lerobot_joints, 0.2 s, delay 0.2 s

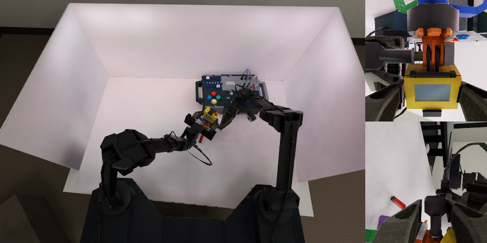R joints 5 49 -9 43 111 123, 328 -126 125, -80 54 -27, -22 15 96, 29. L joints -50 23 35 -23 -41 -167, 366 -68 162, 77 -54 -33, 58 82 0, 60. Camera -13 37 922, 42 2 -91, 4 -100 -1
{"right_j1.pos": 4.6, "right_j2.pos": 49.5, "right_j3.pos": -8.7, "right_j4.pos": 42.8, "right_j5.pos": 111.1, "right_j6.pos": 122.6, "right_grip.pos": 42, "left_j1.pos": -50.3, "left_j2.pos": 23.0, "left_j3.pos": 35.2, "left_j4.pos": -23.3, "left_j5.pos": -41.1, "left_j6.pos": -166.7, "left_grip.pos": 88}

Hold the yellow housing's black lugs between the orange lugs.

{"right_j1.pos": 5.4, "right_j2.pos": 49.8, "right_j3.pos": -10.0, "right_j4.pos": 43.8, "right_j5.pos": 110.7, "right_j6.pos": 123.3, "right_grip.pos": 26, "left_j1.pos": -50.3, "left_j2.pos": 22.4, "left_j3.pos": 35.3, "left_j4.pos": -22.7, "left_j5.pos": -40.2, "left_j6.pos": -166.7, "left_grip.pos": 72}
